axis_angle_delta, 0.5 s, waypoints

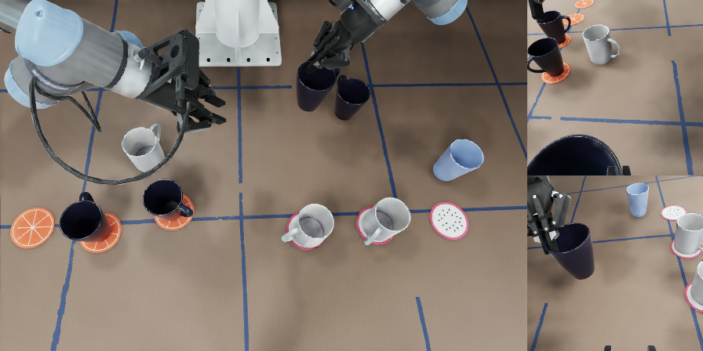R 463 -44 263, -10 64 -76, 99 -1 -14, 34. L 312 162 213, 17 -63 -76, -98 -10 -15, 10. Camera 836 -5 808, -40 7 -92, 6 100 5

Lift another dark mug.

right position: 0.0 0.0 0.0; gripper: 3.4
left position: 6.4 -15.4 -0.2; rotation: 0.05 0.08 -1.00 5.7; gripper: 0.0
